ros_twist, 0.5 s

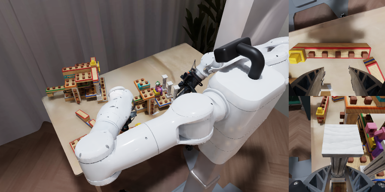R 341 -80 110, 16 70 -70, 98 -22 0, 20. L 348 270 111, 25 -7 -97, 27 96 0, 41. Camera -238 542 957, 57 -40 -71, -58 -82 0

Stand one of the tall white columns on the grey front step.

right_twist: {linear: {x: 0.002, y: 0.001, z: -0.012}, angular: {x: -0.01, y: 0.01, z: 0.00}}
right_gripper: {position: 0.000}
left_twist: {linear: {x: 0.000, y: 0.000, z: 0.000}, angular: {x: 0.00, y: 0.00, z: 0.00}}
left_gripper: {position: 0.042}
